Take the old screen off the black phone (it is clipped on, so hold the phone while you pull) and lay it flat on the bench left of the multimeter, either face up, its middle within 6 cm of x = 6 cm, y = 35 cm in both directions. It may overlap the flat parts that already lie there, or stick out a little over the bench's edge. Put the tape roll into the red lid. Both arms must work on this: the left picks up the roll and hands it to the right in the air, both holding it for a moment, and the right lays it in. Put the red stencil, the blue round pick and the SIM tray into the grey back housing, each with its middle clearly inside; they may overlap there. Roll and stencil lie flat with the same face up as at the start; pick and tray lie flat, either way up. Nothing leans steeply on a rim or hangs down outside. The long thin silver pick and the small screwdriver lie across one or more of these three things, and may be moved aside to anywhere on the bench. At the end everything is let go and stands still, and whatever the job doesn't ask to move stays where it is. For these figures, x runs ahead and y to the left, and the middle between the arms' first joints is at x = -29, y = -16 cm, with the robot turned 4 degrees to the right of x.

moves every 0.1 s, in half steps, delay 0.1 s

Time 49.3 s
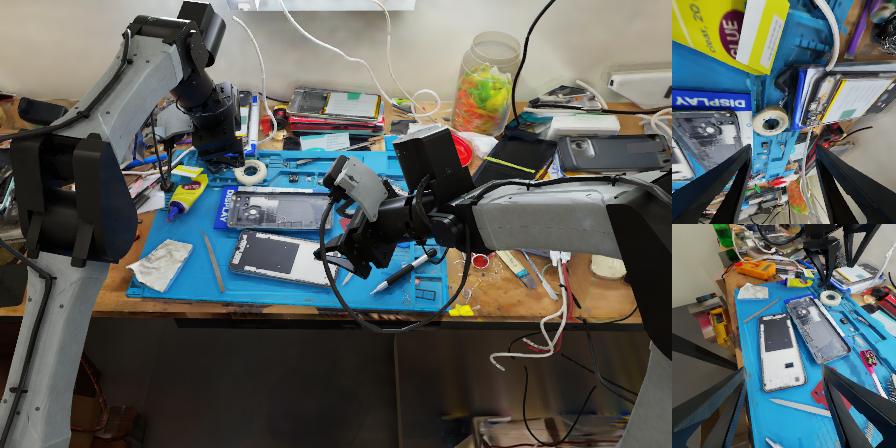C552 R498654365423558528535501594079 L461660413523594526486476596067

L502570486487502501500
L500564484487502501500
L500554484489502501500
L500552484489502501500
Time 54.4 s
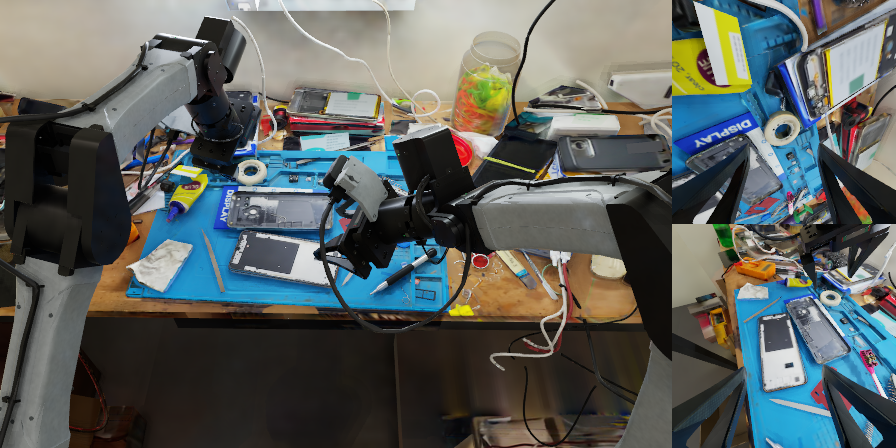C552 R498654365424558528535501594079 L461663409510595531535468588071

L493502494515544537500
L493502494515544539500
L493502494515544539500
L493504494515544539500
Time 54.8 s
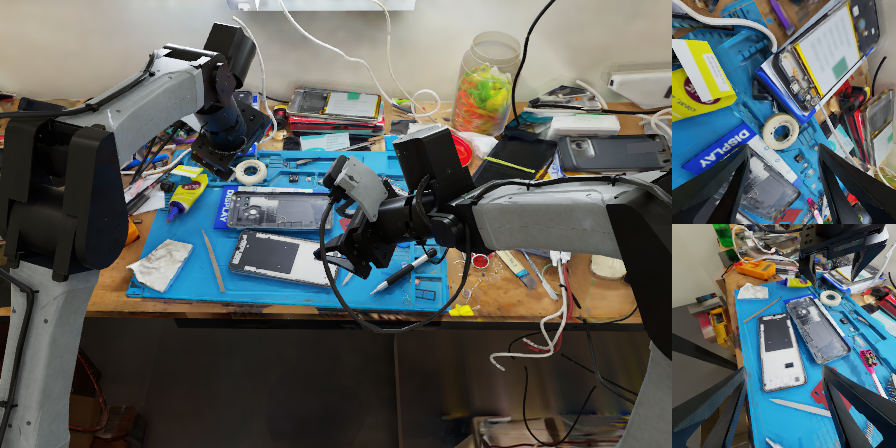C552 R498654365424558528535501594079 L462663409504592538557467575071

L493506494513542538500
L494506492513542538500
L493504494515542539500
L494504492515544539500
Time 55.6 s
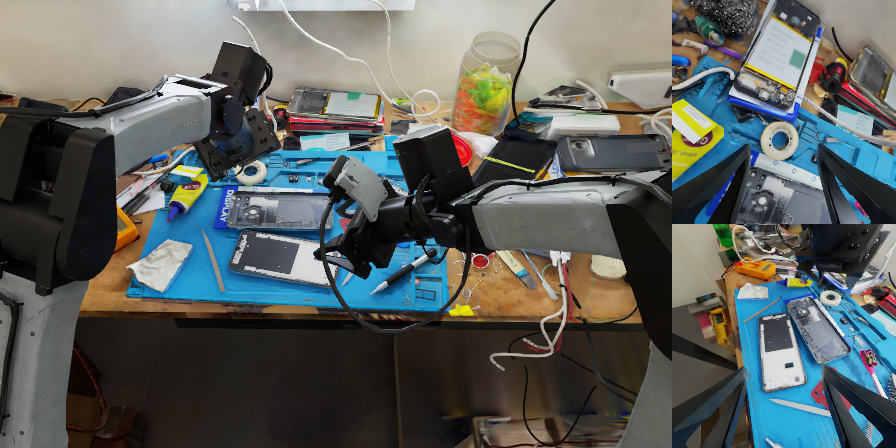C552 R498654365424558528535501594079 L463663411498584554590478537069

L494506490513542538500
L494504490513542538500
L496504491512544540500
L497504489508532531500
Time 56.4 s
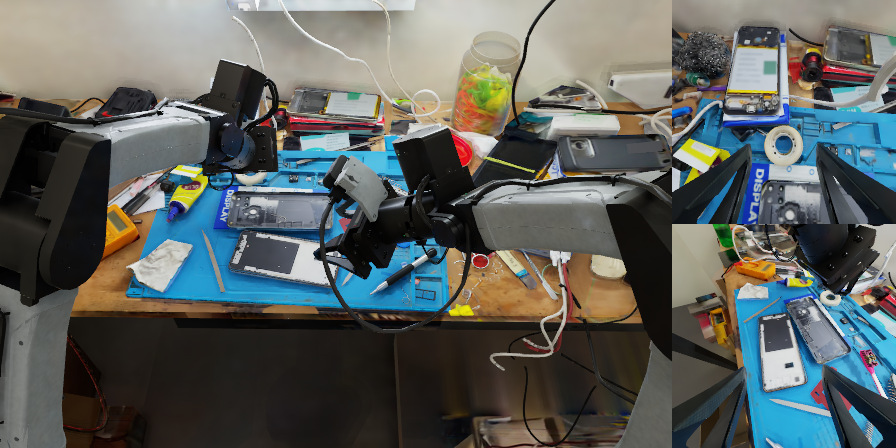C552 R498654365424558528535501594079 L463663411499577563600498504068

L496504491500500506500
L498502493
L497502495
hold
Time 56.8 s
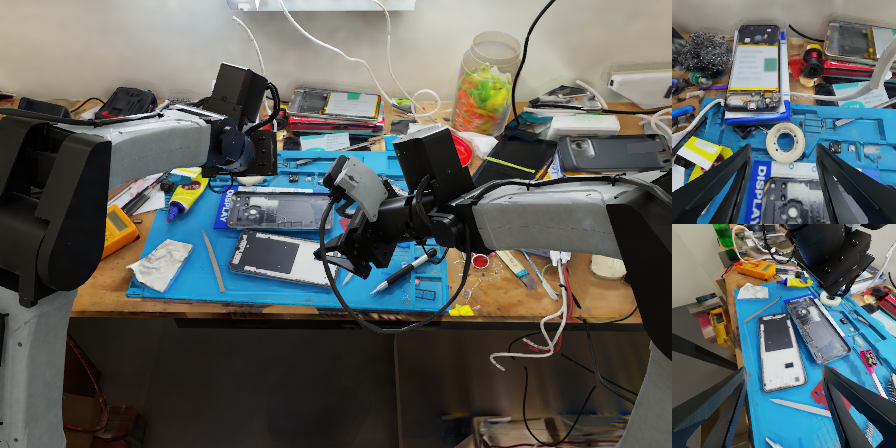C552 R498654365424558528535501594079 L463664410497577563600500504068

hold
hold
hold
L503516503500500500504
L505530505
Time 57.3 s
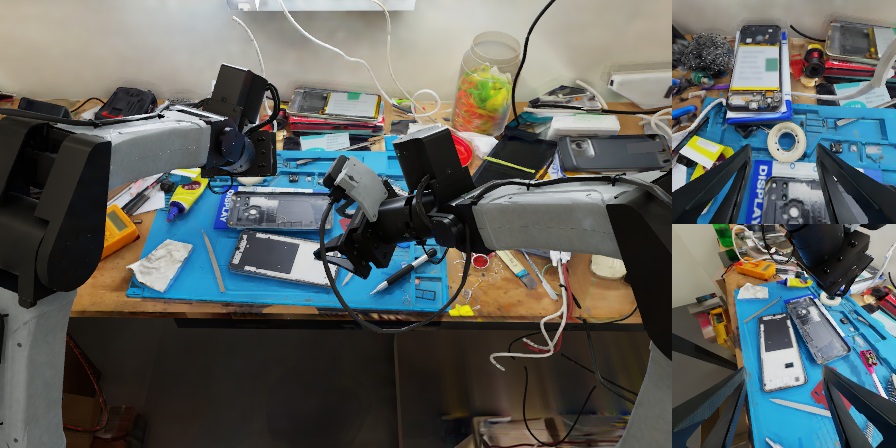C552 R498654365424558528535501594079 L463664410497577564600501504069

L505538503
L502552499493500502500
L501560496491500502500
L500566494491500502500
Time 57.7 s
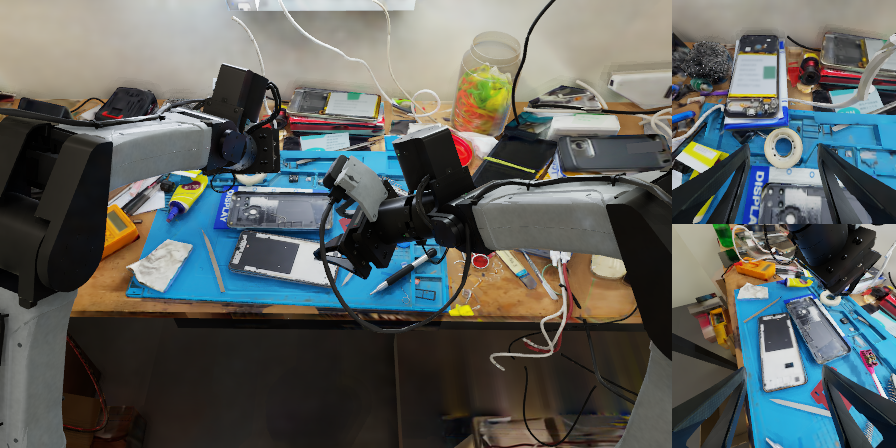C552 R498654365424558528535501594079 L464662412498574567600499504071

L498568491489500503500
L498572491486500505500
L498572491489500503500
L498574493489500503500
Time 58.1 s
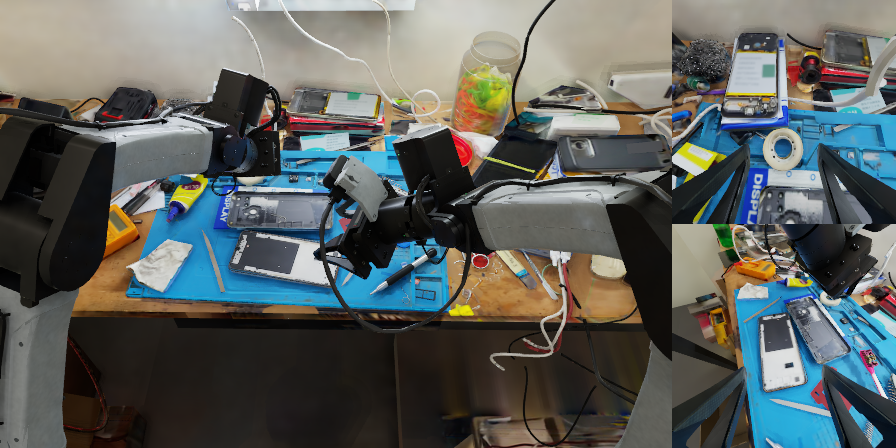C552 R498654365424558528535501594079 L464664412498574567600499504071

L498574491489500503500
L498568491489500503500
L498562491489500503500
L498558491489500503500
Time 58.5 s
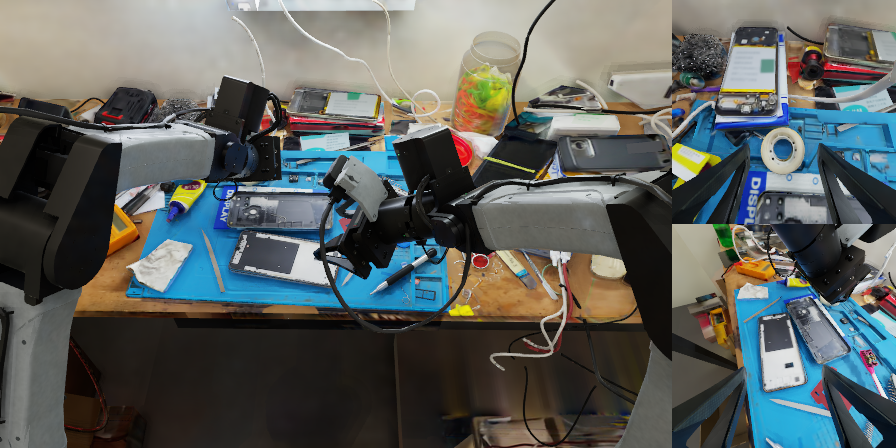C552 R498654365424558528535501594079 L464667412498574568600499504071

L498556491489500503500
L498556491489500503500
L498556491489500503500
L498548493491500504500
L499526496494500500500
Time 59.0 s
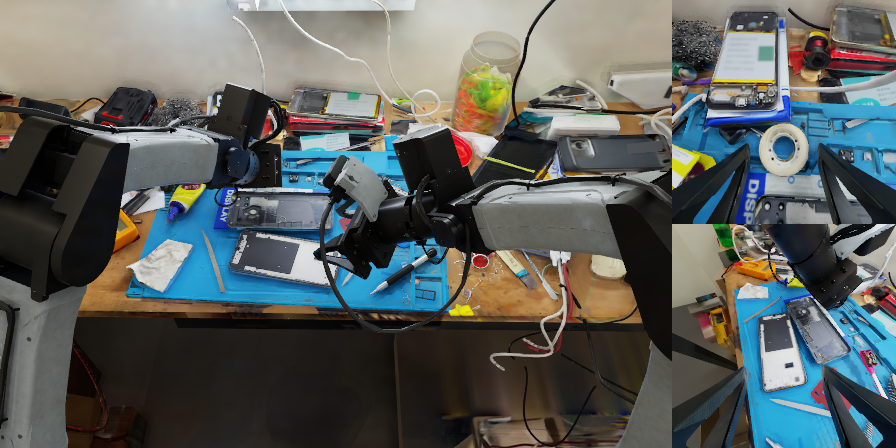C552 R498654365424558528535501594079 L464672411497576565600500504071

L501508498
hold
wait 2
L502502499
L502502499500500500466
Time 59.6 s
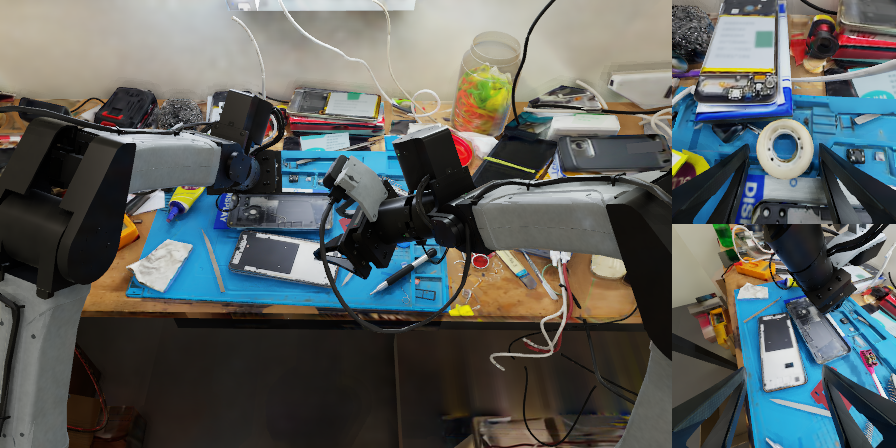C552 R498654365424558528535501594079 L463674411497577564600501504071

L502502499500500500466
L501502498500500500484
L500502500500500500488
L500502500500500500488
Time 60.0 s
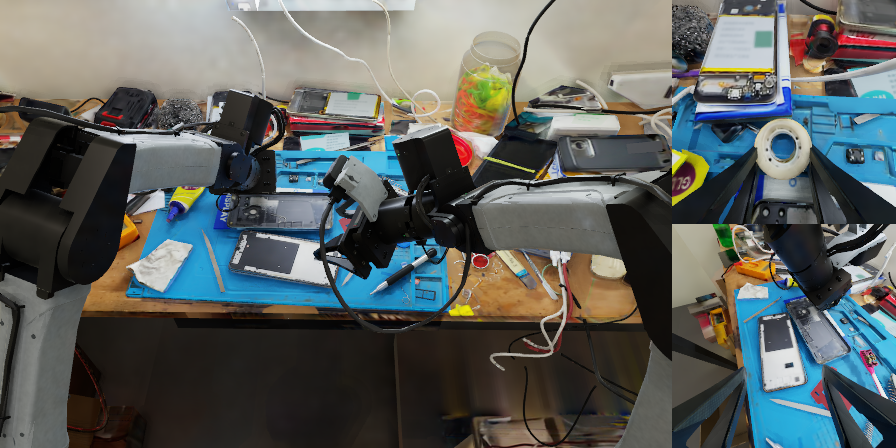C552 R498654365424558528535501594079 L464674411497577564600501504050

L500502500500500500488
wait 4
R498500499506500510500 L502478494
R496498501509500521500 L501454490500502500490
R500508492506500526500 L504426478500516500490
R505524481497500526500 L508398471502528499490
R504528478491498518500 L511398480507528496490
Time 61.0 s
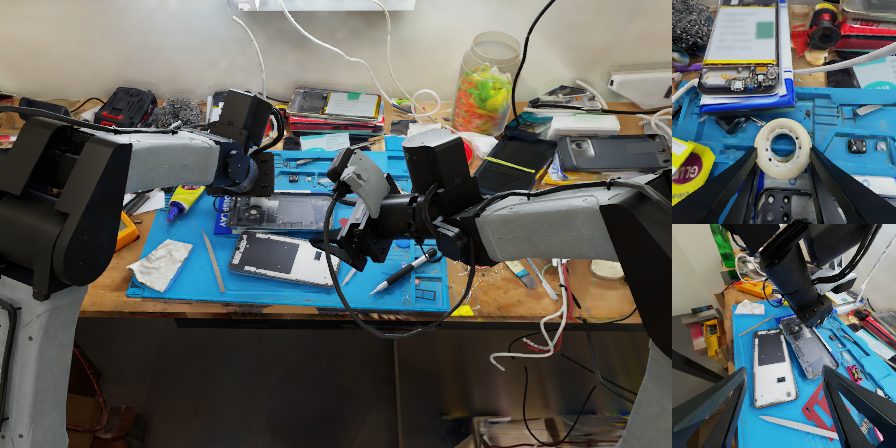C552 R497651368416542535536494593079 L463672407498580560600503500050

R504528478491498518500 L514404485510536494490
R501520482496498524500 L513424481507542496490
R503522482494498517500 L513442474505552497490
R507528479486498507500 L507444479505556497490
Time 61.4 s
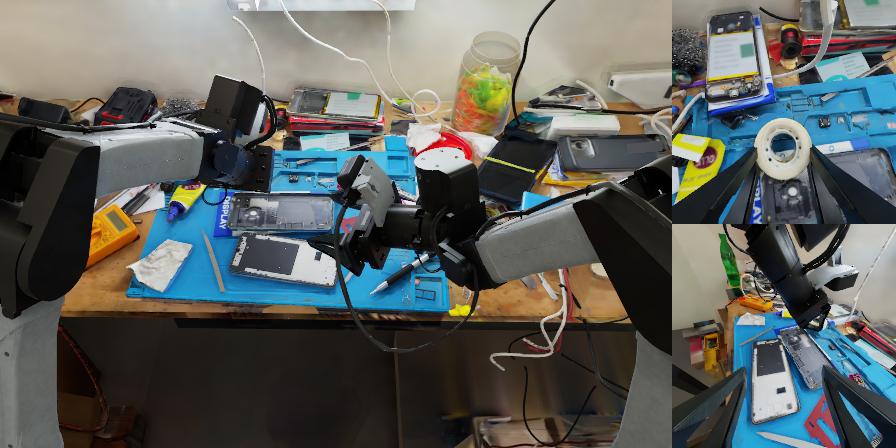C552 R496651368412532536536494593079 L466665403509579561599501484050

R506520483487498503500 L509442482507558496490
R505512487491498502500 L513442481509560496490
R504512486494498500500 L517444475509560496490
R505512487494498500500 L518446472507562496490
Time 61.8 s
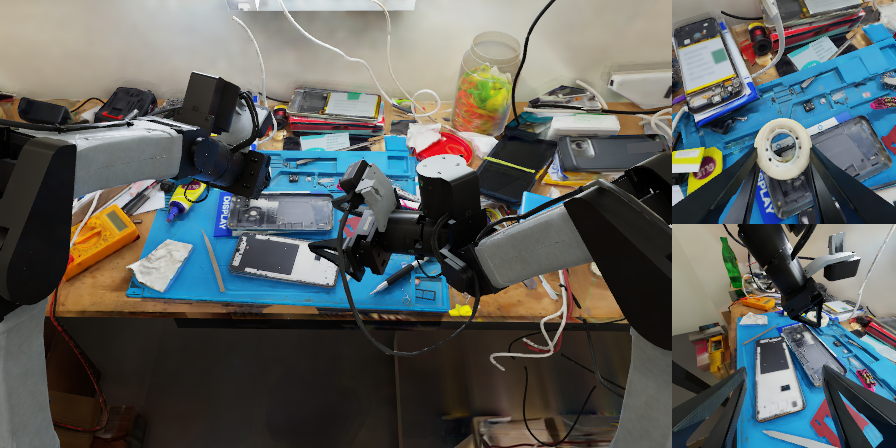C552 R497653367411531534536499593079 L468663399527580554590500456050

R504510491 L518446470508562494490
R502506494 L519444468510562492490
R501502496 L523438469513562491490
L526436465515562491490
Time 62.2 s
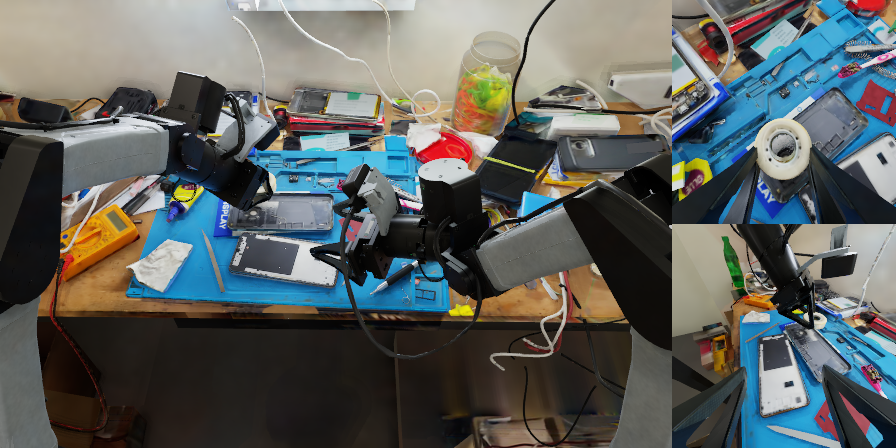C552 R497654366411532533535501594079 L470664393541582541574497432050

L528434466515562489490
L529430468517560490490
L526426480520560489490
L525424490520560487490
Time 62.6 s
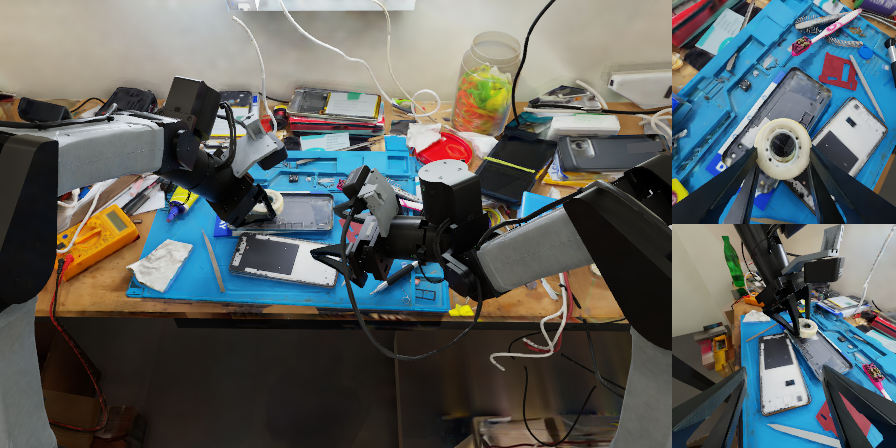C552 R497654366411532533535501594079 L473664385550582526555493416050

L522430493521560485490
L521446491518560486490
L521464485514560487490
L521470483513560489490
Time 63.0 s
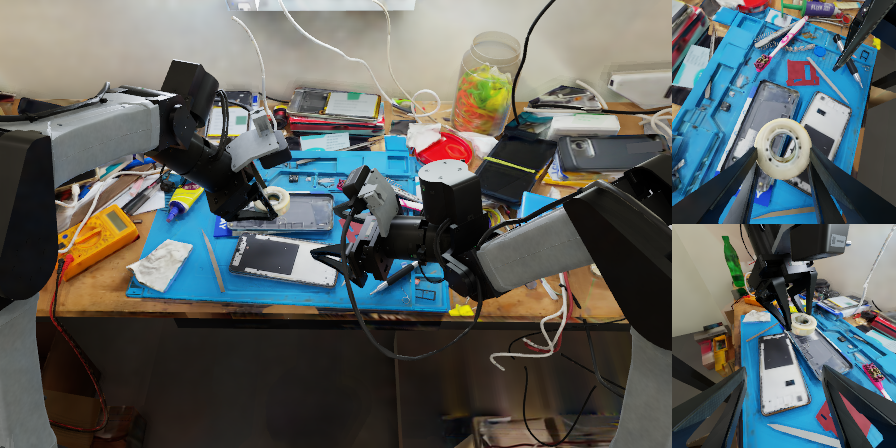C552 R497654366411532533535501594079 L476659381558580512529493404050

L522468485514560487490
L524466486516560486490
L526466486517558484490
L524468488516552486490
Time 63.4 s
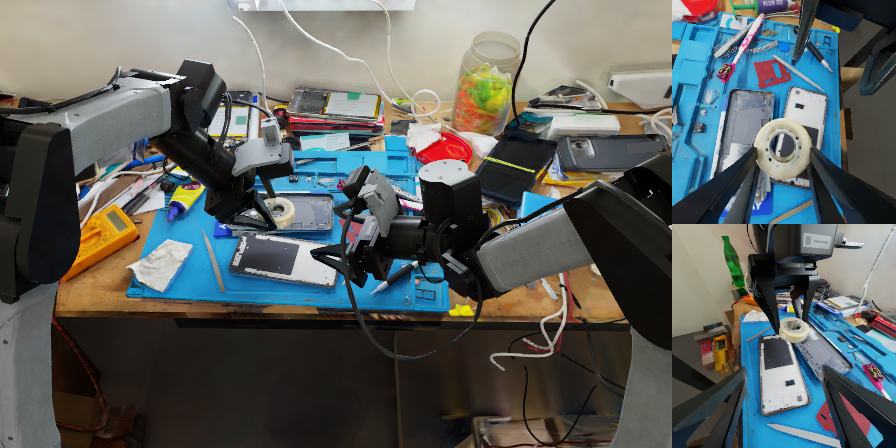C552 R497654366411532533535501594079 L478658376560580494501491400050

L525470492516544486490
L525472492514538485490
L523472490510534486490
L523474492510530486490
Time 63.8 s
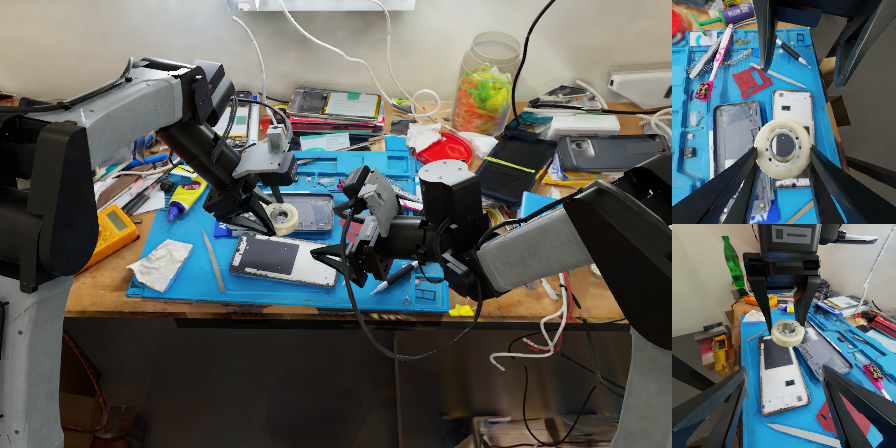C552 R497654366411532533535501594079 L480658373559579483481493402050

L523474492510528486490
L520474493507524487490
L517476498507518487490
L515476504507510487490
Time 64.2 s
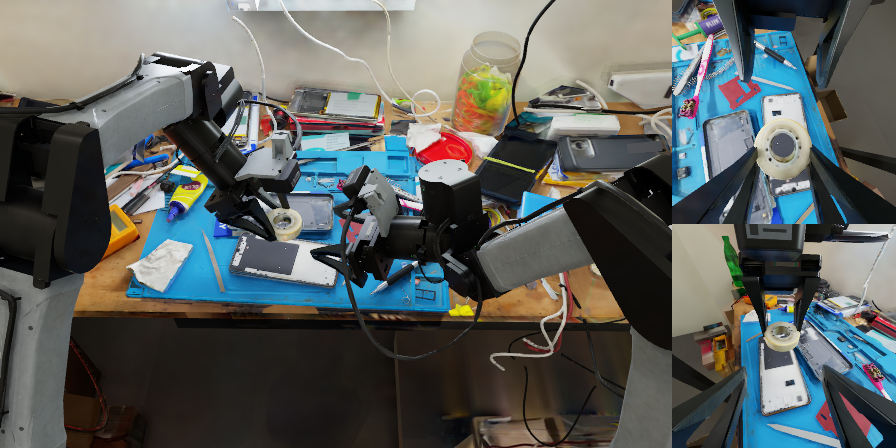C552 R497654366411532533535501594079 L481657371558578476468495405050

L514476504505506489490
L514476504503504490490
L514476504503502490490
L512480503503502490490
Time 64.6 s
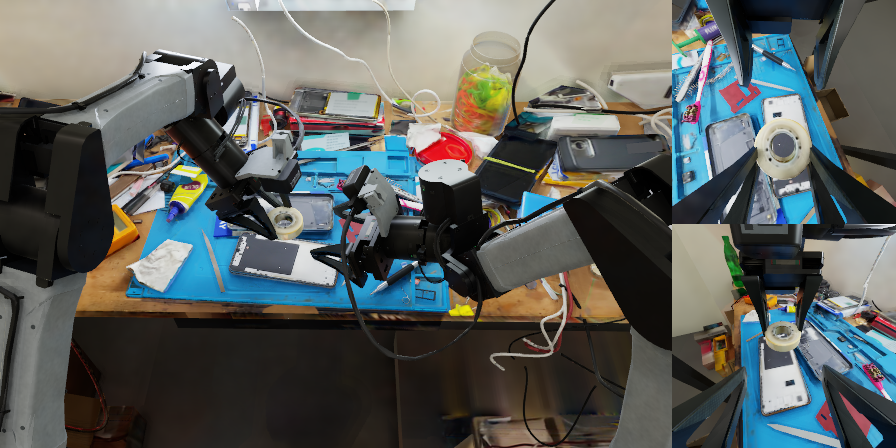C552 R497654366411532533535501594079 L482656371559577476465497406050

L506488502502502494490
L504490501
L500496500
hold
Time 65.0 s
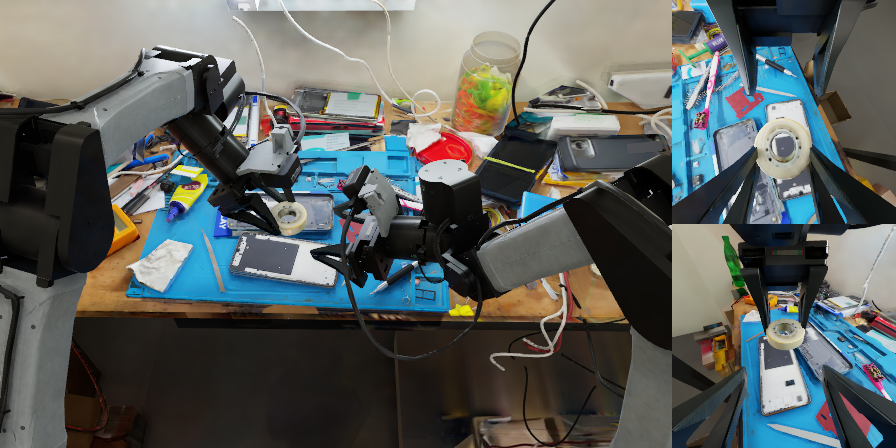C552 R497654366411532533535501594079 L483655372561576476464499407050

hold
R481498509
R469498517
R467496522
R461494523
R464494520
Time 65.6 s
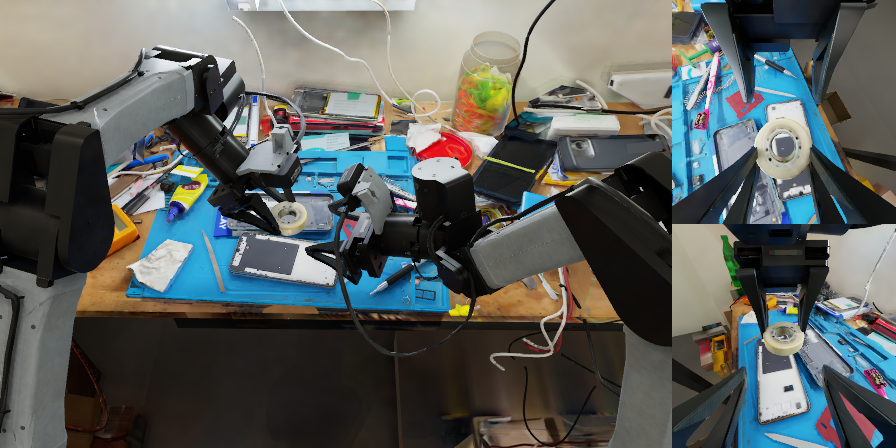C552 R495654367411532533535500594079 L483655372561576476464499407050

R466496520
R475498516
R475498516
R475498516
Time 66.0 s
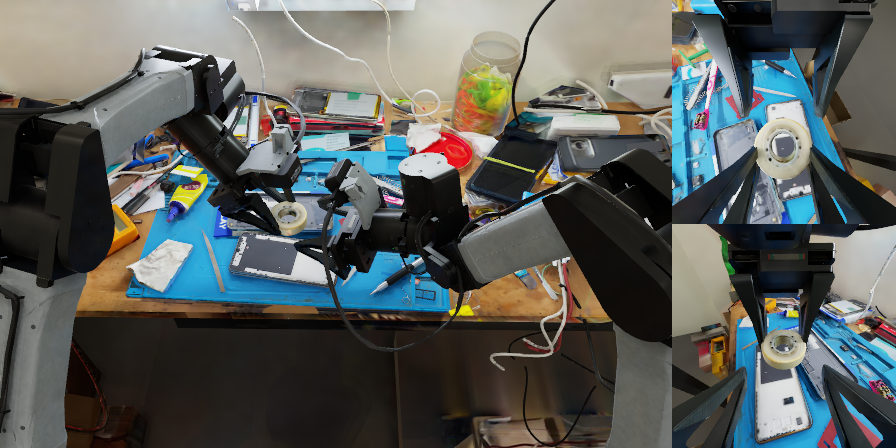C552 R491654369411532533535500594079 L483655372561576476464499407050

R471498515
R471498515
R474498514
R480498511
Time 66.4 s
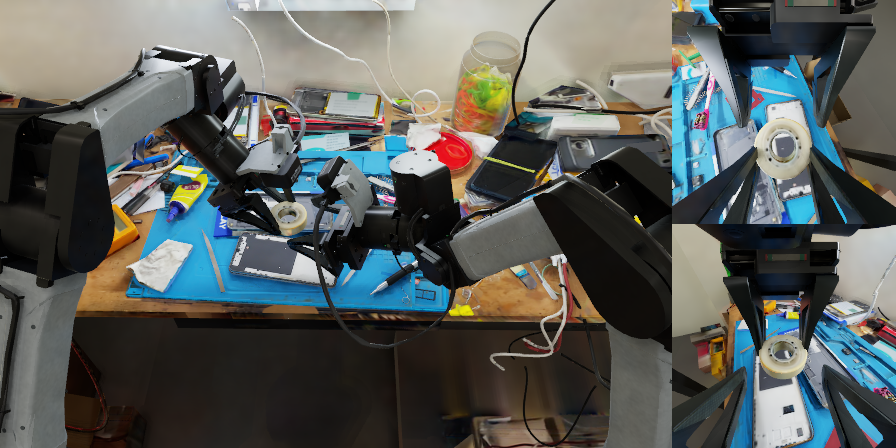C552 R489654370411532533535500594079 L483655372561576476464499407050

R485498509
R487498509
R487498509
R487498509
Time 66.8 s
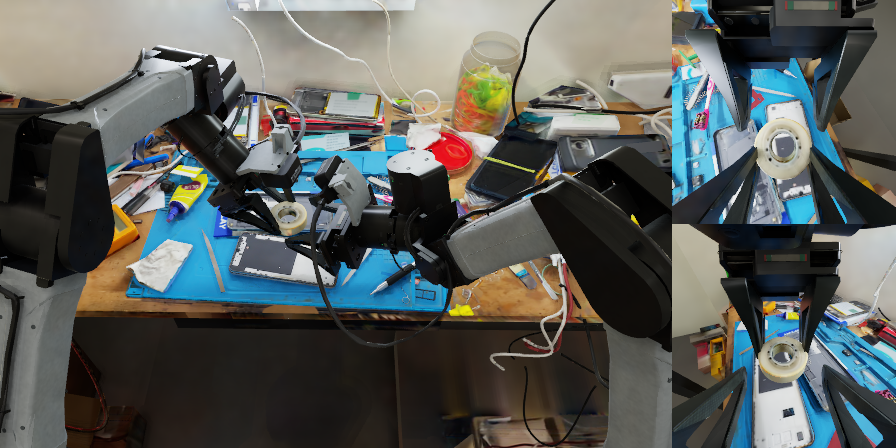C552 R488654370411532533535500594079 L483655372561576476464499407050

R490498506
R495500503
hold
hold
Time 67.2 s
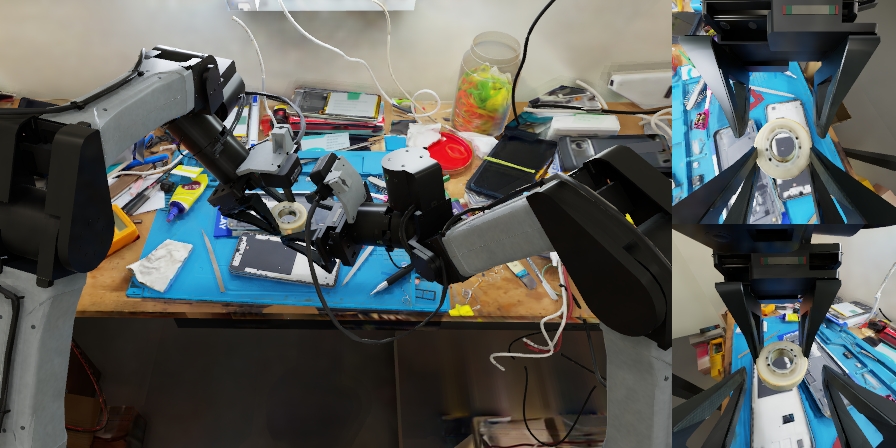C552 R487654371411532534536501593079 L483655372561576476464499407050

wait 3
R496500499
R495502497
R495502497500500500460
R498502499500500500460
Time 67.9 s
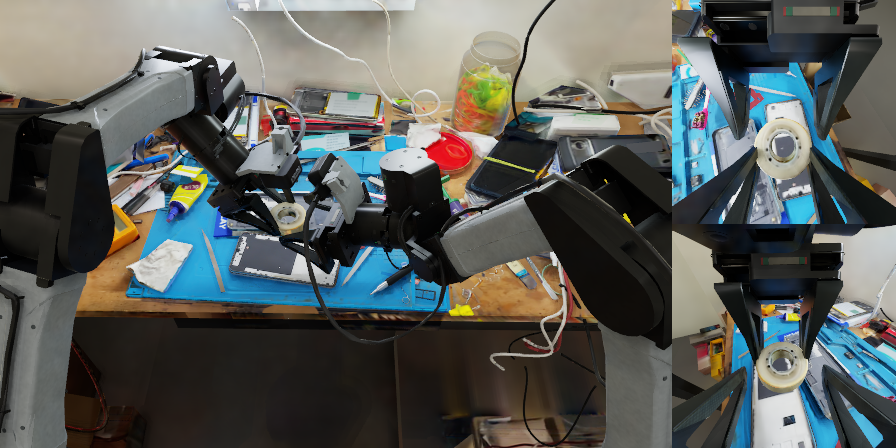C552 R486654371411532533536501593069 L483655372560576476464499407050

R502500501502500501477
R502500501502500501489
R502500501500500500489
R502500501500500500489
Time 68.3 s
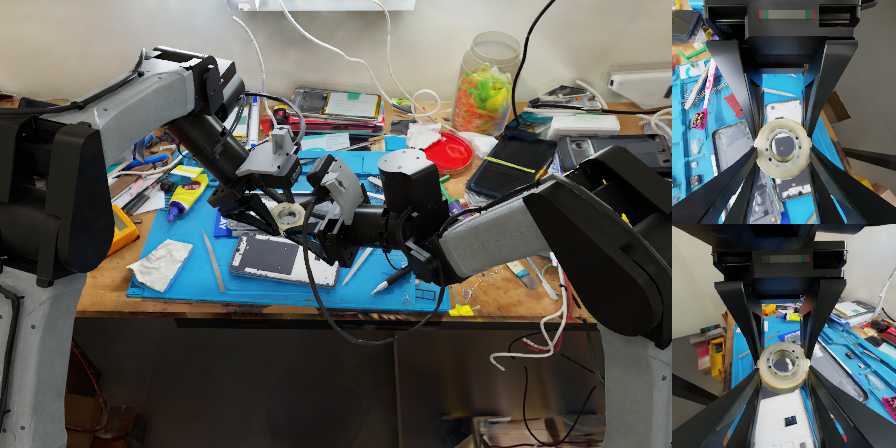C552 R486654371411532533536501593048 L483655371560576476464499407050

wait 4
L502498501500498500528
L502498501500498500528
L499498502500500500518
L501496502
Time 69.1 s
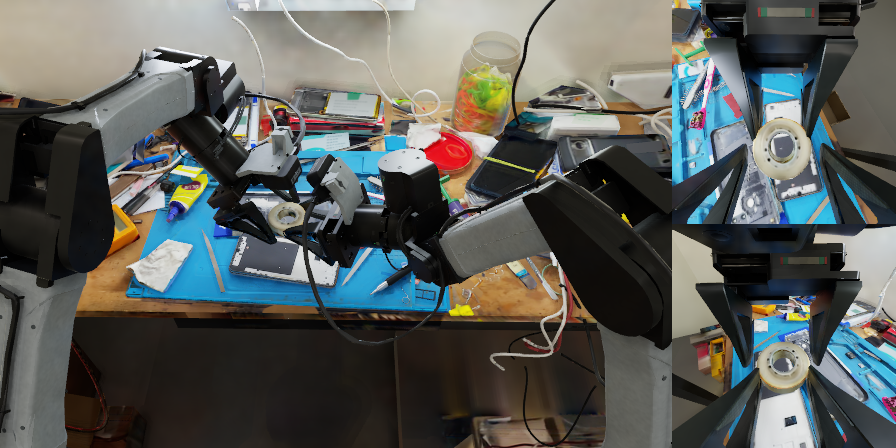C552 R486654370411532533536501593048 L483655371560576475464498407076

L501496502
L501496502
L476480512
L453466521
L446464531507500498500
R530494497500502500490 L439478529506496500500
